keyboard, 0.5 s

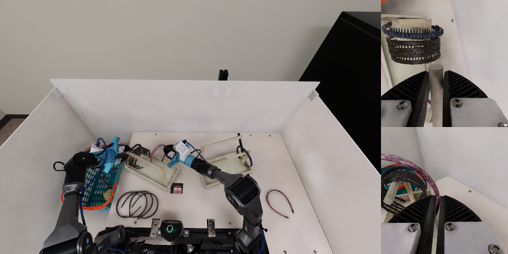R -127 754 463, -79 23 57, 59 5 80, 5. L -310 680 397, 31 72 62, 32 -70 64, 17. Camera 923, 1 77 64, 100 -1 0

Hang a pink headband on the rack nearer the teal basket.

R> a20 f36 s9 i3 q6 l1 x5 L> x17
